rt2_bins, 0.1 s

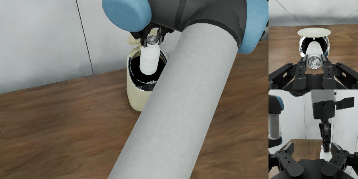R 574 -198 325, -8 100 -5, 100 8 -1, 82. L 618 -78 273, 10 0 -99, -2 -100 0, 29. Camera 191 76 780, 50 -13 -86, -25 -97 0

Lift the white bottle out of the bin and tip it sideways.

0 128 127 129 130 127 130 10 127 128 131 123 128 128 255
